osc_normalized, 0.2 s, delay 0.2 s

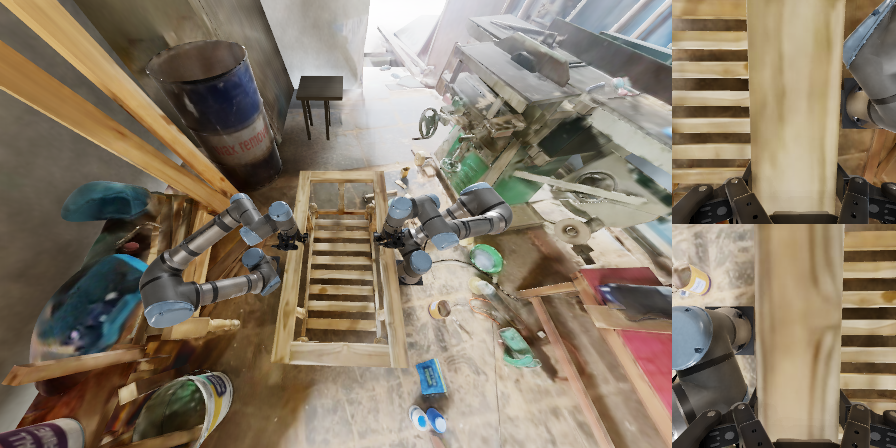R 47 -246 520, -5 -3 -100, -1 100 -3, 70. L 40 198 512, 1 -1 -100, 0 100 -1, 73. Camera -329 -19 1390, 49 2 -87, 3 -100 -1

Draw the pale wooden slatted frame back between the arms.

[-0.006, -0.002, -0.002, 0.000, 0.000, 0.000, -0.22, -0.006, 0.002, -0.001, 0.000, 0.000, 0.000, -0.30]
